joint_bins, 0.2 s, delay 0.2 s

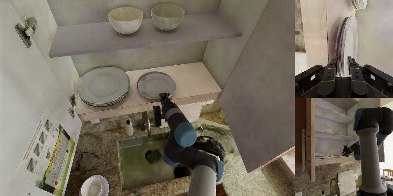R joints -223 -84 115 -184 -51 -108, 633 -193 847, 94 -1 -35, 35 -1 94, 20. Camera 147 5 1455, 63 -16 -76, -24 -97 0

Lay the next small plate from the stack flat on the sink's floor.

127 127 127 128 130 129 0
